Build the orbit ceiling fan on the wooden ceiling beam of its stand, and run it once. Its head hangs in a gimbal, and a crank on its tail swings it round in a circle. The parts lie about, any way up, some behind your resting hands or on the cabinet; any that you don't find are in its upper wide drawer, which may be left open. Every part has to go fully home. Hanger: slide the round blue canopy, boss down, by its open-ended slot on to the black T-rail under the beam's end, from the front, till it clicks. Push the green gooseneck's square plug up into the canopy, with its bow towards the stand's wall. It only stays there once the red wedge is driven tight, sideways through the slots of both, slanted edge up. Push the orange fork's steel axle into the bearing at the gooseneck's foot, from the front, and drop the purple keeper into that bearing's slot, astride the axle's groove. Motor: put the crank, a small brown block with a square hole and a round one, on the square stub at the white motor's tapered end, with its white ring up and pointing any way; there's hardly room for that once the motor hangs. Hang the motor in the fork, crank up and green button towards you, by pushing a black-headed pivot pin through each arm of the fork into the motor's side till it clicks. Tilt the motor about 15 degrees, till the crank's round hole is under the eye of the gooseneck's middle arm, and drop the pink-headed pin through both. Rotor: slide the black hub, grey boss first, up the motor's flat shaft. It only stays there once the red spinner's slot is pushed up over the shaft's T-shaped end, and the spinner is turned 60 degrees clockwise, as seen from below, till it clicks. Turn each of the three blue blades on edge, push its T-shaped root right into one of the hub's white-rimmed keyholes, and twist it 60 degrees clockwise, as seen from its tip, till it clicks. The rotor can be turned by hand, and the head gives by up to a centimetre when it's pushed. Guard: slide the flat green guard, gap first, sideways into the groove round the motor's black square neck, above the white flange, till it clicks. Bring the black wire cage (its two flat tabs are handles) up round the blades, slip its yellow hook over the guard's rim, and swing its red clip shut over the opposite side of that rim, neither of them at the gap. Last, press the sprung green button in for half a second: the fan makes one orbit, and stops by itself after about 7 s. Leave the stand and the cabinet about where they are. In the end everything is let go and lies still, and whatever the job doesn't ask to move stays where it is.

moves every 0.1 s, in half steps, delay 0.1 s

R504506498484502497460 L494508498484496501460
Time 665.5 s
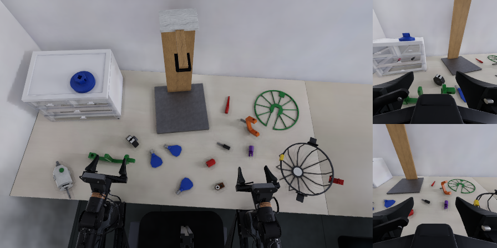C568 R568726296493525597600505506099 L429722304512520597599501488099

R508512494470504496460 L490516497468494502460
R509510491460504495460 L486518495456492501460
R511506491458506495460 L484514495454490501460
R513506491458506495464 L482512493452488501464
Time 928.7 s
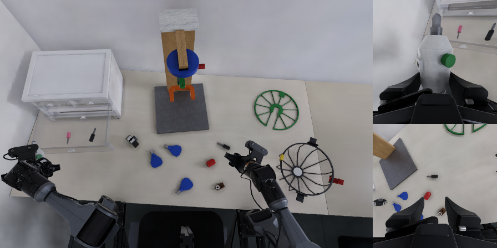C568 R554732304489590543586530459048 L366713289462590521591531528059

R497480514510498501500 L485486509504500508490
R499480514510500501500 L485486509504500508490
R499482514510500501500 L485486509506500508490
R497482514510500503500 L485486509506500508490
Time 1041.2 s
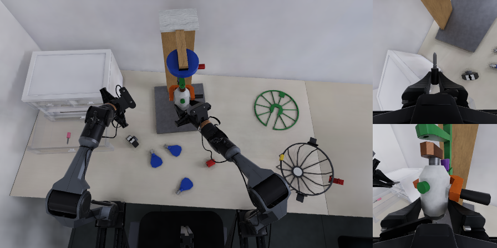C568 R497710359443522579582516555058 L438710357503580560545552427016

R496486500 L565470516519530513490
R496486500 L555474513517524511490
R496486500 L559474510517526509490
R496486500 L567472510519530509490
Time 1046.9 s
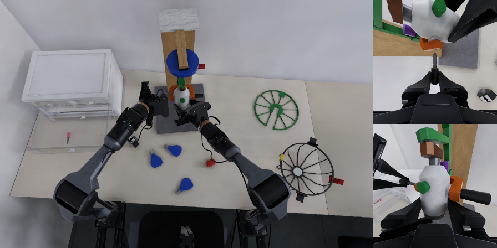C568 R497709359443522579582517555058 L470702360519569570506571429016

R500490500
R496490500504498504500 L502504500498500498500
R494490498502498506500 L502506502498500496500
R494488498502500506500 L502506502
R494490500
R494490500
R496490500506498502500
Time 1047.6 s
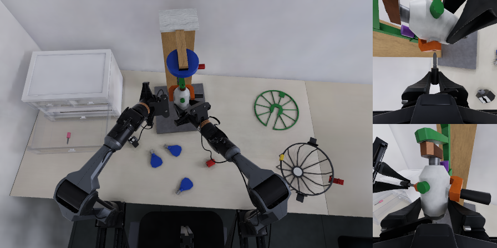C568 R497709359443522579582519554058 L471702360520569569506570429016

R496490500506498502500
R496490500506498502500
R496490500
R496490500
R496490500
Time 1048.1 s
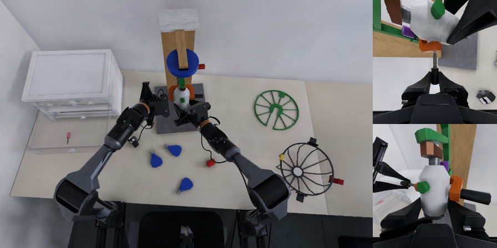C568 R497709359443522579582519554058 L471702360520569570507570429016

R496492500
R496492500
R498492500
R498492500
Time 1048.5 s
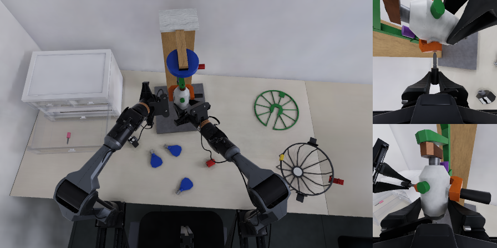C568 R496709359442521579582519554058 L471702360520569570507570429016

R498492500
R498492500
R498494500
R498494500
R498494498
R500494498
R498494498
R496492498502498504500 L506500500
R494490498502498506500 L512500497
R494490498502498506500 L516498499
R496490498 L518496501500502498500
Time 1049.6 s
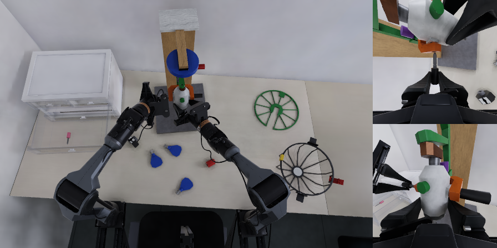C568 R496708359442520579581520555058 L472703360520569569507569428016

R496490498 L522496501502502496500
R494490498 L526496500502504496500
R494492496 L528496502504504494500
R494490496 L528496500504504494500
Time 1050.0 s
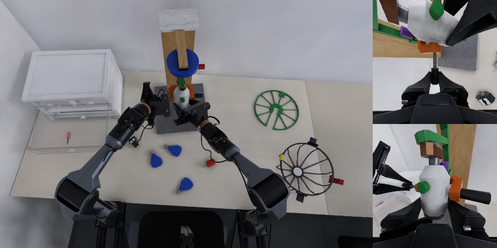C568 R496709359442520579581520554058 L472703360520569569508570429016

R494490496 L526496500502504496500
R492490495 L520498499
R492490497 L514500497
R494490496 L512500497
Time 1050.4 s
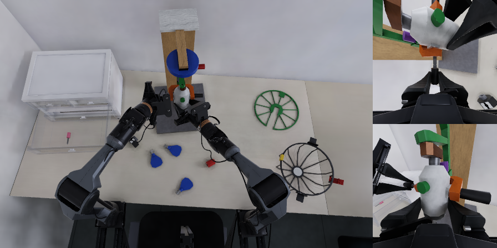C568 R496709359442520579581520555058 L474702361522568570508571430016

R494490496 L512500497
R494490496 L510500497
R494490496 L510500497
R494490496 L510500497
R494490496 L510500497
R494492496 L510500497
R496492498 L508500498
R496492498 L508502498
R496492498 L506502498
R496492498 L506500498
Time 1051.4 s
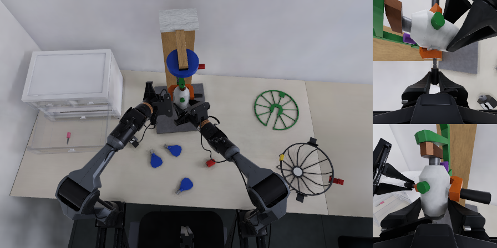C568 R496708359442519579581520555058 L475702361523567570508571430016

R496492498 L506500498
R496492498 L506502498
R496492498 L506502498
R496492498 L506502498
R496494498 L506502498
R496494498 L506502498
R496494498 L504502498
R498494498
R498494498
R498494498
R498494498
R498494498
R498494498
R496492498502500502500 L512500499
R494490498502498506500 L522500501500500498500
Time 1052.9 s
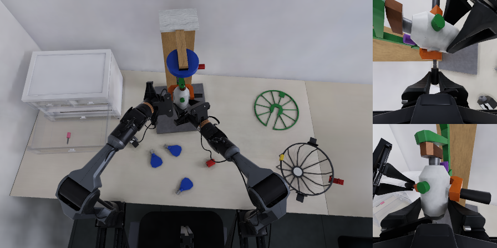C568 R496708359442519579581520555058 L476702361523568570508570429016

R492490499502498506500 L528500500
R494490498 L530498502
R492490499 L534500500
R490490497 L538500500502504496500
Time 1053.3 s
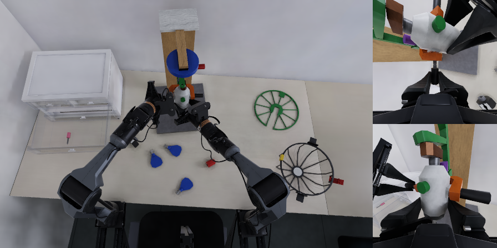C568 R497708360442519579581522554058 L477702361521568570509570429016

R490490495 L540500499502506496500
R488490495 L544500499502506494500
R486490493 L544498497502506494500
R483490491504496500500 L542500495502506494500
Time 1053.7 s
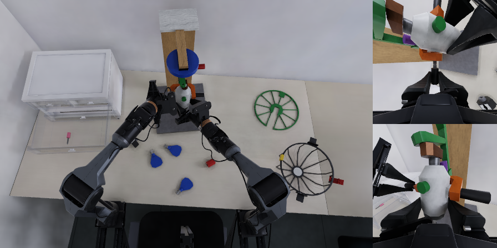C568 R497708360443519580582523553058 L478702362520568570509570429016

R481490491504496500500 L540500496502508494500
R481490491504494500500 L540500496503508492500
R481490489504494500500 L538500496503508492500
R481490489504496500500 L540500496501508492500
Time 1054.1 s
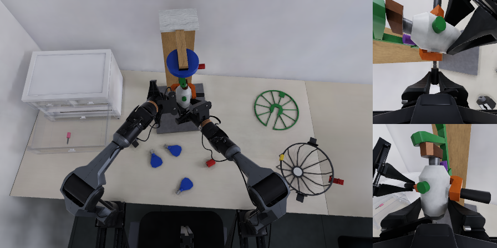C568 R498708361443518580582523553058 L478702362519568570509570429016

R481490489504496500500 L540500496501508492500
R481490489504494500500 L538500496503508492500
R481490489504494500500 L538500496503508492500
R481490489504494500500 L538500496501508492500
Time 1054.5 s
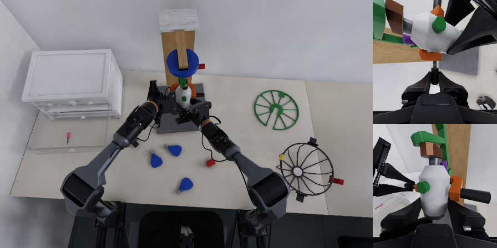C568 R498708361443518580582523553058 L478702362519568570509570429016

R481490489504494500500 L538500496501508492500
R481490489504494500500 L538500496504508494500
R481490489504494500500 L538500496504508494500
R481490489504494500500 L540500496501508492500
R486490493504496502500 L540500498503508492500
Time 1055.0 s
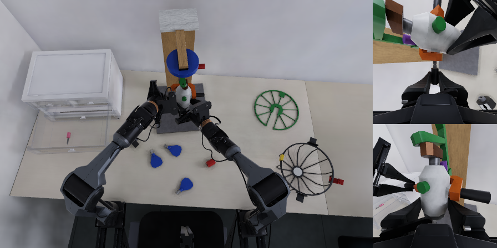C568 R498708361443518580582523553058 L478702362519568570509570429016

R492490497504498504500 L540500498503510490500
R492490499502498506500 L540500498503510490500
R492490499 L540498498503510490500
R492490499 L540500498503508490500
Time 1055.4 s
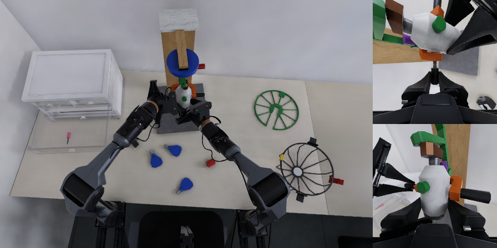C568 R498708361443518580582523553058 L478702362519568570509570429016

R492490499 L540500498503508490500
R492490499 L540498498503508490500
R492490499 L540500498503508490500
R492490499 L540500498503508490500
R492490499 L540500498503508490500
R492490499 L540500498503508490500
R492490499 L540500498503508490500
R492490497 L540500498503508490500
R492490499 L540498498503508490500
R492490499 L540500498503508490500
R492490499 L540500498503508490500
R492490497 L542498497503510488500
R492490499 L546498497505510488500
R492490499 L546498499505510488500
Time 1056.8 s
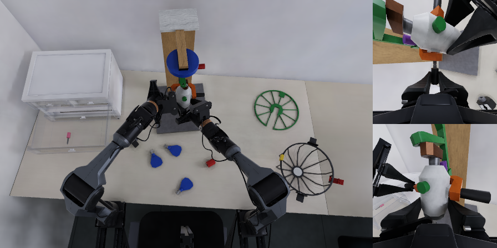C568 R498708361443518580581523553058 L478702362520568570509570429016

R492490499 L544498497505510488500
R492490497 L544498497505510488500
R492490497 L544498497505510488500
R492490497 L544498497505510488500
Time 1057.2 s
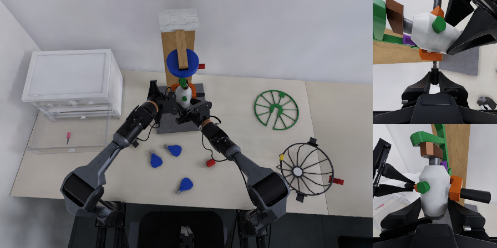C568 R498709361443518580581523553058 L478702362520568570509570429016

R492490497 L544498497505510488500
R490490497 L544498497505510488500
R490490497 L544498497503508488500
R492490497 L544498497503508488500
R492490497 L544498497505510488500
R492490497 L544498497505510488500
R492490497 L544498497503508488500
R492490497 L544498497503508488500
R492490497 L500500500500500500500
R492490497
R492490497 L506502500
R494490498 L508500500
R494490498 L508500500
R494492498 L502500500498502502500
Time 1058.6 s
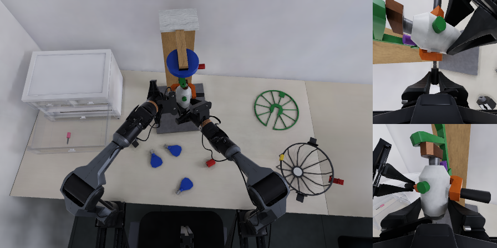C568 R497709361442517580581524553058 L478702362519569570509570429016

R494492498 L496500500498500504500
R496492498 L490500499498500504500
R498492500 L486502499498500504500
R500492502 L478502499
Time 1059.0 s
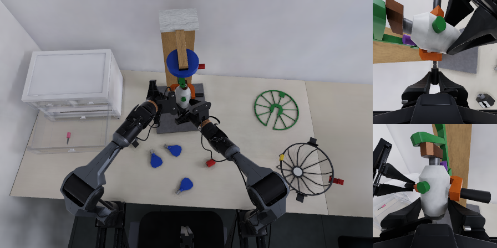C568 R497708360442517579580525554058 L477701361518570569507569428016

R502492502 L472502500
R502492504 L474504502
R506492506 L474504500
R508492505 L470506500500500500500
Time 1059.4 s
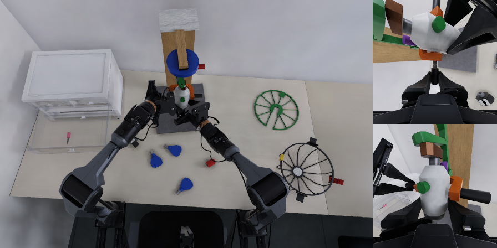C568 R496708360441517579580525555058 L476701361519570569506569428016

R508492505 L466506498
R508492507 L462508498500500498500
R508492507 L460510495502498498500
R508492507 L454512495502498498500
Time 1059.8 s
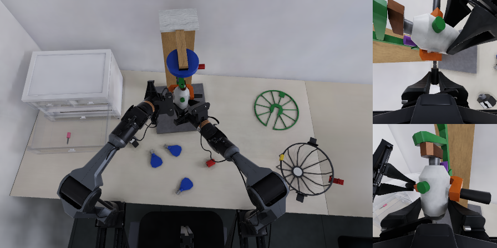C568 R495708359441517579580525555058 L476701361523568569506570429016

R508492507 L456512495
R508492507 L456510495496494504500
R508492507 L458510495494492506500
R508492507 L456510495494492506500
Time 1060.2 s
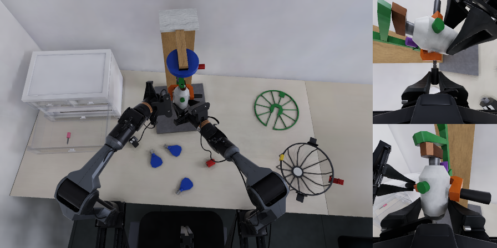C568 R495708359441517579580525555058 L476701361527566570507572430016

R508494505 L456510497494492506500
R508494505 L458510497494492506500
R508494505 L456510497494492506500
R508494505 L456510497494492506500
R508494505 L456510495494492506500
R508494505 L456510497494492506500
R508494505 L456510497495492508500
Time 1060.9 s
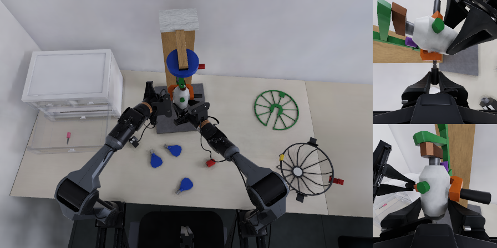C568 R495708359441517579580524555058 L476701361527566570507571430016

R506496504 L456510497497492508500
R504496504 L458510497494492506500
R504494504 L458510495494492506500
R504494504 L458510495494492506500
R504496504 L456510497494492506500
R504494504 L458510497494492506500
R504494504 L456510497495492508500
R504496504 L456510495497492508500
R504496504 L458510495496492506500
R504494504 L458510495494492506500
R504494504 L500500500500500500500
R504496504
R504494504 L494500500
R504494502 L490502501
R498492500502500504500 L488500497495494510500
R494490498502498506500 L486496493491488519500
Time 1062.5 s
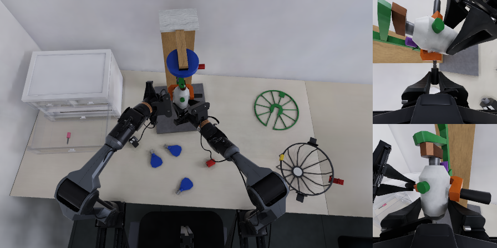C568 R496708360441517579580524555058 L476701361527566570507571430016

R494490500502498506500 L479494489489486521500
R496490500 L473494490489486523500
R498490500 L465498492491488517500
R498490500 L459500493495490510500
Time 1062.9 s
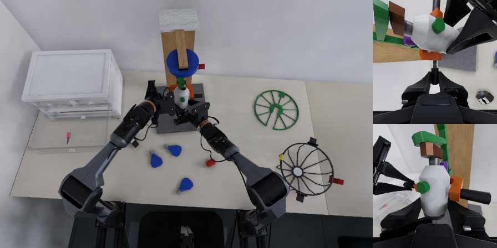C568 R495708360441517579580526555058 L476700360517571568504569428016

R498490500 L460500495496492506500
R498490502 L456504495498494504500
R498490502 L454506495498496500500
R498490502 L452508495500496500500
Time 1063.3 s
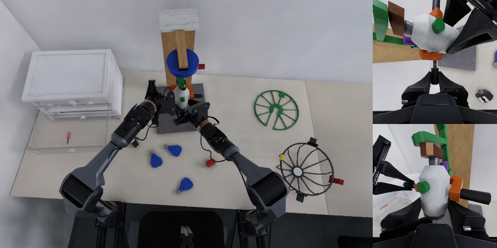C568 R495708360441517579580526555058 L476700360517571569505569428016

R498490500 L448512497500496500500
R498490502 L446514497500496500500
R498490500 L450516499500498498500
R498492500 L466512500
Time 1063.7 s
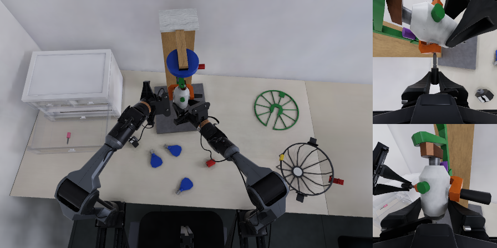C568 R495708360441517579580526555058 L471702360518571568507568427016

R498492500 L480496501
R498490500 L486482503508500498500
R498492500 L486478505510498497500
R498492500 L486480505508498498500
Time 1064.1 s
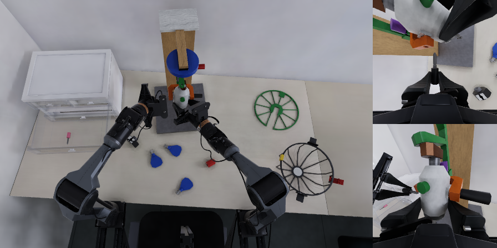C568 R495708360441517579580526555058 L469706359519572566506567426016

R498492500 L486480505508498498500
R498490500 L486480505508498498500
R498490500 L486480505508498498500
R498492500 L484480505508498498500
R498492500 L484480505508498498500
R498490500 L484480503506498498500
R498492498 L484480503506498498500
R498492498 L484480503508498498500
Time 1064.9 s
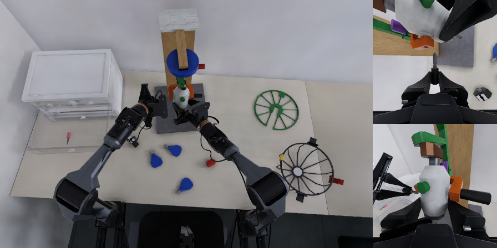C568 R495708360441516579580526555058 L469706359519572566506567426016

R498492500 L484480505508498500500
R498492498 L484480505508498500500
R498492498 L484480505506498500500
R498492500 L488480505508498498500
R498492498 L492478504508498498500
R498492498 L494478506508500498500
R498492498 L492478506508498496500
R498492498 L492478506508498498500
R498492498 L490478507508498498500
R498492498 L490478507508498498500
R498492498 L490478507508498496500
R498492498 L490478507508498498500
R498492500 L490478507508498498500
R498494498 L490478507508498498500
R498494498 L490478507508498498500
R498494500 L490478507508498498500
R498494498 L490478507508498498500
R498494498 L490478507508498498500
R498494498 L490480505506498498500
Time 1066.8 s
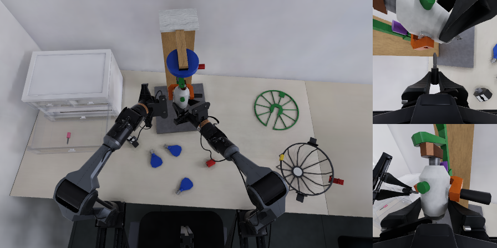C568 R495708360440516579580526555058 L470705359520571567506567426016

R498494498 L492484504
R498494498 L494490502
R498494498 L494492502
R498494498 L496492502
R498494498 L496492502
R498494498 L496492502
R498494500 L494492502
R498494498 L496492502
R498494498 L496494502
R498494500 L496494502
R498494500 L496494502
R498494498 L496494502
R500494500 L496494502
R500494500 L496494502
R498494500 L498496502
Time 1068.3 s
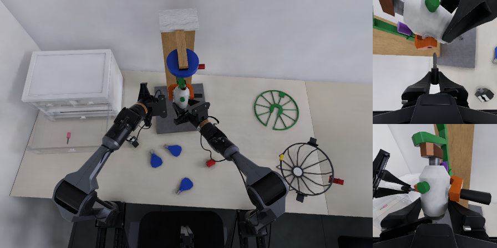C568 R495708360440516579580526555058 L469703359520570568507569428016

R498494500
R498494500
R498494500
R502498498502500494500
R506504496501502488500
R508508496501502482500
R510512493499502480500
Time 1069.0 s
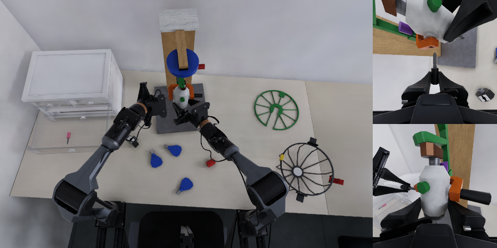C568 R496708360441517579581521555058 L469703360520570569507569428016

R508512494495502484500
R504510494493502490500
R504510496494502494500
R502510496494500496500
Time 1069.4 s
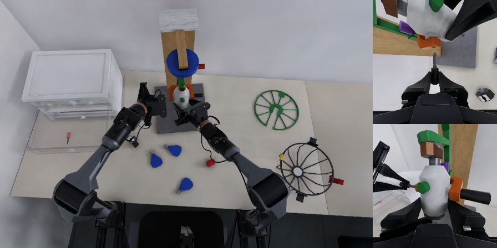C568 R496708359442519579582517555058 L469703360520570569507569428016

R502510496494500496500
R504510498494502496500
R504510498494502496500
R504510498494500496500
R502510496494500496500
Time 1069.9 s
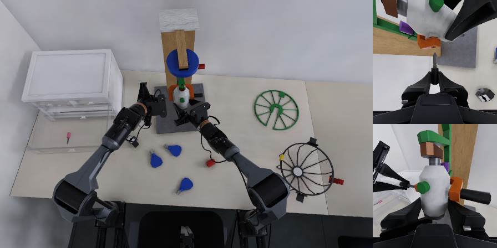C568 R496708359442519579582517555058 L469703360520570569507569428016

R504510498494502496500
R504510498494502496500
R504510498494500496500
R502510496494500496500
